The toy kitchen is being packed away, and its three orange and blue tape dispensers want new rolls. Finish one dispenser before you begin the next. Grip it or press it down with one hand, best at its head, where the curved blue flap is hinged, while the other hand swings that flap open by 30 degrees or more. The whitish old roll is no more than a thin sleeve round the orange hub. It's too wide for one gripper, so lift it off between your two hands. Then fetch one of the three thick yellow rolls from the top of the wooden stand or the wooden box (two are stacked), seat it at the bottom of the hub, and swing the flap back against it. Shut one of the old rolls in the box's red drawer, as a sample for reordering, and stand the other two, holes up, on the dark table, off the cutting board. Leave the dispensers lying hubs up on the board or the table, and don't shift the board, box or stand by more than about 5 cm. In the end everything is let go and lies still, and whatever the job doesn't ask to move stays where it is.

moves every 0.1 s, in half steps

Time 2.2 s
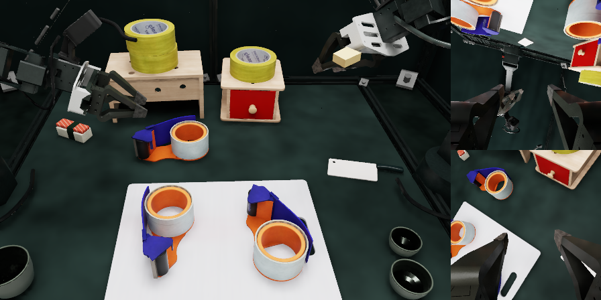C539 R542568393440569540574530560055 L467584381591540511478522595055

R477514515500512494500
R456526529501524490500
R454524531501524490500
R452522535503524492500
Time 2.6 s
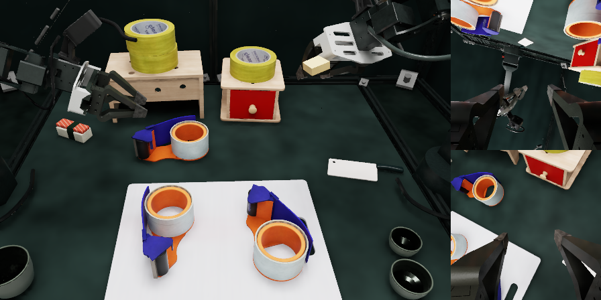C539 R537574397449572547582525551055 L467584381591540511478522595055

R447524541503526492500
R449526539503524492500
R453530543503524492491
R455534545503526492491
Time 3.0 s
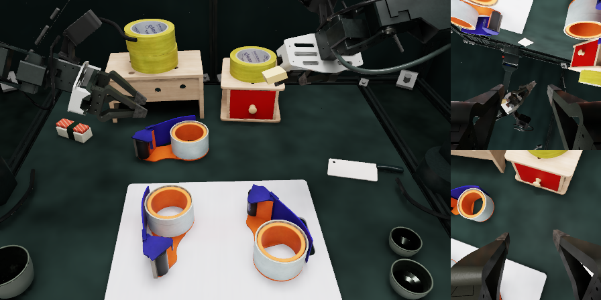C539 R530580403460575553590519540052 L467584381591540511478522595055

R455536547503526492494
R459538551503526492500
R461540552502526494500
R462542554504524494500
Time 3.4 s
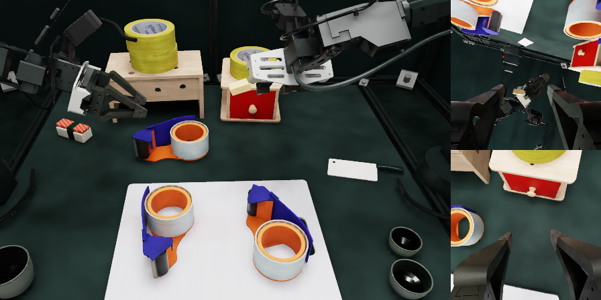C539 R522591412477576560597511523046 L467584381591540511478522595055

R474522536504516496500
R478524537502516498500
R477532543502518496500
R477540549504520496500
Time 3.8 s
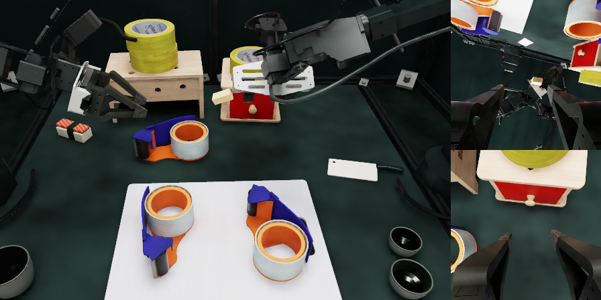C539 R519599419487576563599506513046 L467584381591540511478522595055

R481524539504516498500
R486516531504514500500
R486514527502510500500
R488514525502510500500
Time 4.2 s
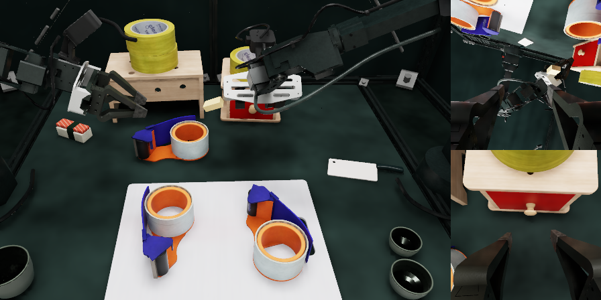C539 R518605423494576565600502506046 L467584381591540511478522595055

R490508525502510502500
R491502521502508504500
R491498517502506504500
R491496515502504502500
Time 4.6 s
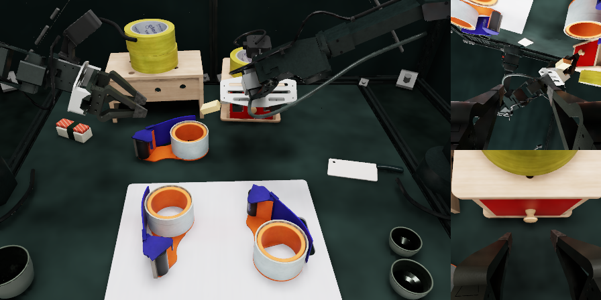C539 R517610426499576565600500501046 L467584381591540511478522595055

R491496513502506502500
R491496513502504504500
R491494513502506504500
R493488512502504504500
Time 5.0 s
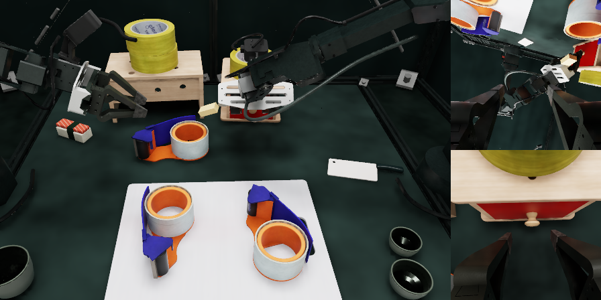C539 R517612428501576565600499499046 L467584381591540511478522595055

R492484507
R492482505502502506500
R494482504502502506500
R494480506502500506500
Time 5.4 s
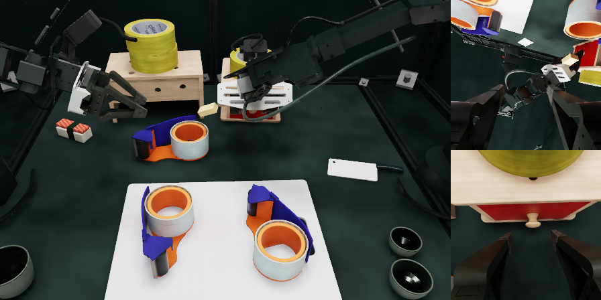C539 R516612428502576565600499498046 L467584381591540511478522595055

R494482504
R494482504
R496484502
R498488502
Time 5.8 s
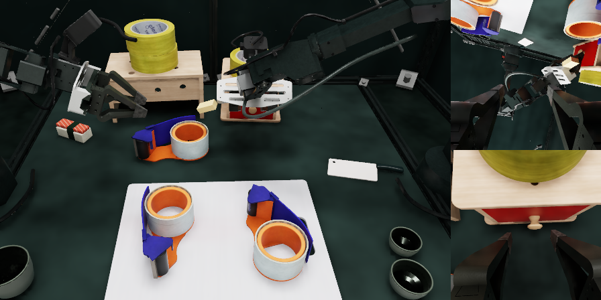C539 R516611429500575566600501498046 L467584381591540511478522595055

R498494500
hold
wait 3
R507518516
R512534533
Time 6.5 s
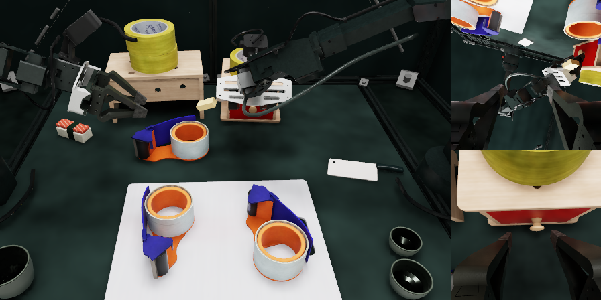C539 R515611430498575566600503499046 L467584381591540511478522595055

R516538535
R516538527
R511532511500502494500
R510524503500502494500
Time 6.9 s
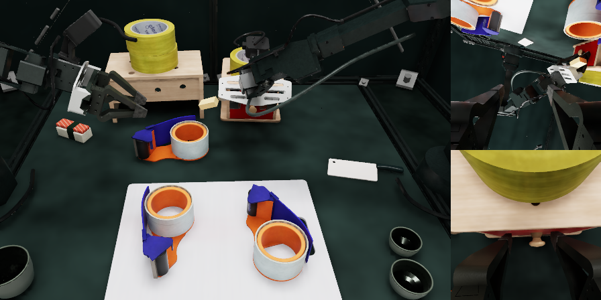C539 R516613434498575566600504498046 L467584381591540511478522595055

R510520501500500494500
R512520501500500494500
R512520501500500494463
R512518501498502494464
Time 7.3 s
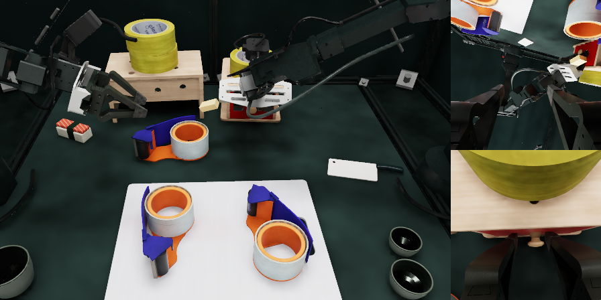C539 R516614434498575566600504499033 L467584381591540511478522595055

R508514501498502496477
R502510500498500498493
R502510500498500498493
R502510500498500498493
R503510482
R500510464
R500508438
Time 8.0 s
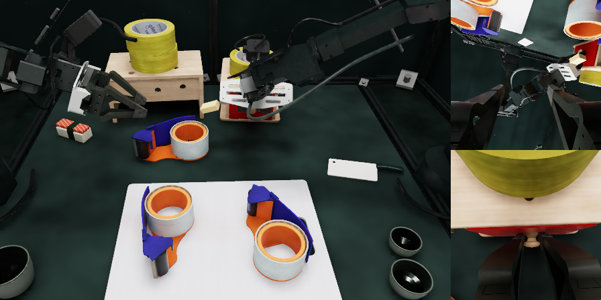C539 R517615433500574567600503498018 L467584381591540511478522595055

R500508412
R498508400
R499510422
R499508424
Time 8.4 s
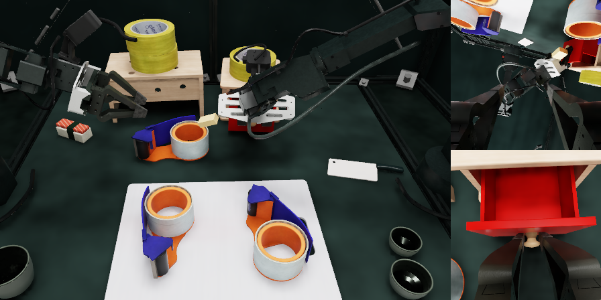C539 R517615420500574567600502497018 L467584381591540511478522595055

R499508418
R498508402
R499508422
R499508446
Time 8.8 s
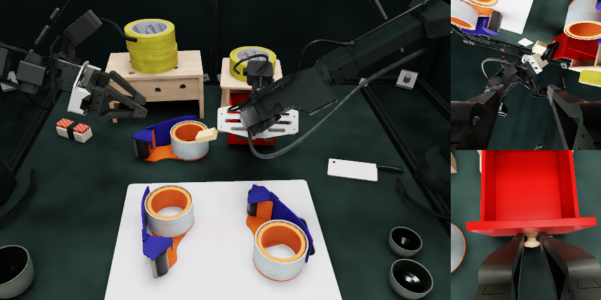C539 R516615408499574567600503498018 L467584381591540511478522595055

R500508462
R500508472
R501508478
R501506484
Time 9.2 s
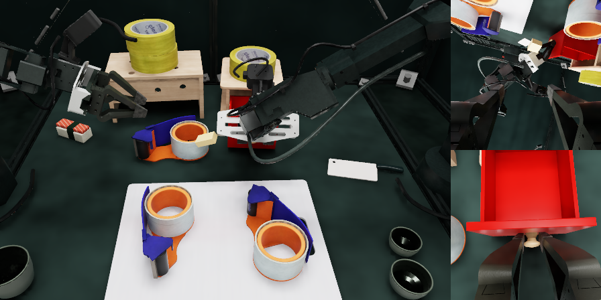C539 R516615406499574567600503498018 L467584381591540511478522595055

R501506486
R501506486498500498514
R501506486498500498513
R499502490500500500509
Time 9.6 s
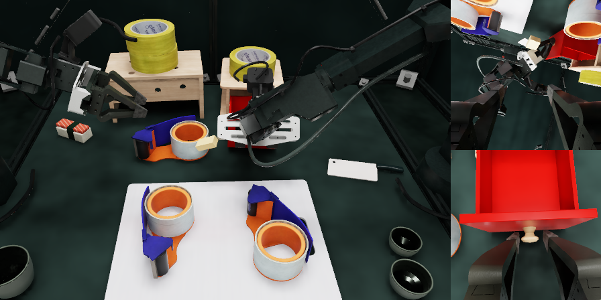C539 R517616405501575566600501498029 L467584381591540511478522595055

R496496496
R496496502
R498496502
R498482476
R497468450
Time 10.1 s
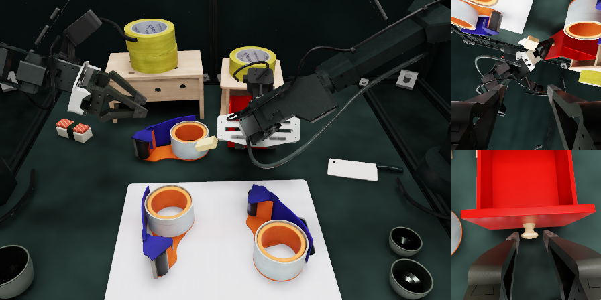C539 R517615402501575566600501497030 L467584381591540511478522595055

R498466442
R496456440498494502500 L530504498501498508500
R494446443498490502500 L558506496501494514500
R493442447498488502500 L573502491501494516500
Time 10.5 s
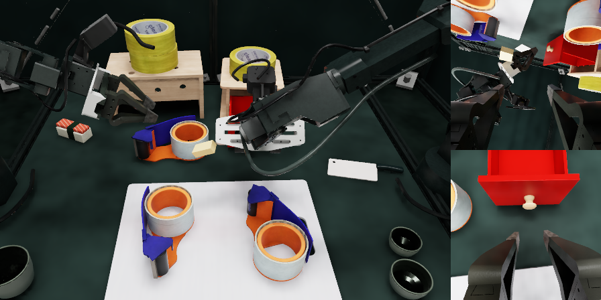C539 R516609392499575566600501501030 L473587381587547513475520595055

R498452438496484502500 L577498487503494512500
R501462428496482502500 L579500485505492510500
R501468424496482502500 L577500485505494508500
R505474420496480502470 L576502479508494507460
